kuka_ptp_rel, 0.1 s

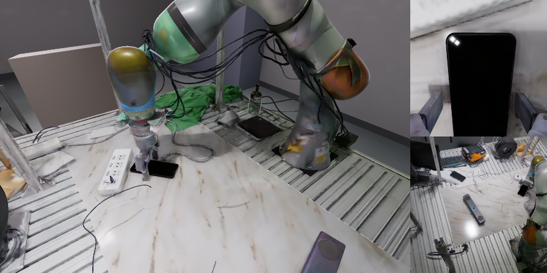R joints -24 49 -5 -78 4 53 19, 554 -282 12, 0 0 -100, -74 -68 0, 87. Camera 731 317 574, -47 -66 -58, -81 58 0

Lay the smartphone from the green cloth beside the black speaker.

PTP_REL {A1 0.02, A2 -0.07, A3 -0.01, A4 -0.05, A5 -0.01, A6 0.02, A7 0.03}
GRIP(47.2)
